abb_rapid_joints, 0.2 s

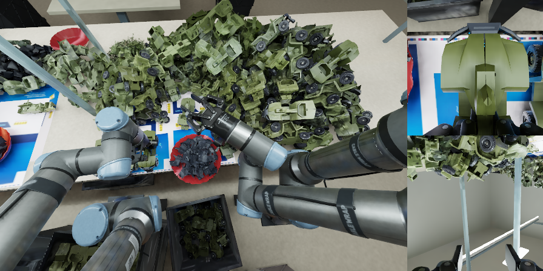R joints -13 -90 -149 60 64 180, 345 27 361, 63 78 0, -78 63 0, 52. L joints -85 -67 -145 -57 90 -179, 279 239 90, 1 1 -100, -6 100 1, 17. Camera 70 2 759, 37 -4 -93, -6 -100 2
T_ROB_R: MoveAbsJ [-13.1,-90.4,-149.0,59.7,63.9,179.6], vmax, fine, tool0;
T_ROB_R: g_MoveTo 52.0;
T_ROB_L: MoveAbsJ [-85.4,-66.9,-145.4,-56.7,90.0,-179.0], vmax, fine, tool0;
T_ROB_L: g_MoveTo 16.8;

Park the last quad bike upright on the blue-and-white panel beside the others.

T_ROB_R: MoveAbsJ [-13.1,-90.4,-149.0,59.6,64.0,179.6], vmax, fine, tool0;
T_ROB_L: MoveAbsJ [-85.6,-72.4,-149.3,-47.3,90.0,-178.9], vmax, fine, tool0;
T_ROB_L: g_MoveTo 0.0;
